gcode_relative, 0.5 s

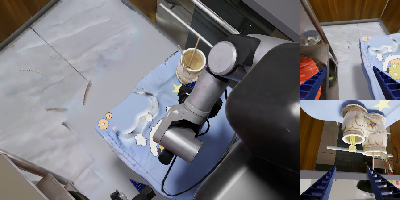R 256 -204 217, 17 -76 -63, 95 29 -9, 70. L 232 223 206, 80 -11 -60, -12 -99 1, 103. Camera 126 197 1347, 20 -21 -96, -73 -69 0

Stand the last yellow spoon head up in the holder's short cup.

M2
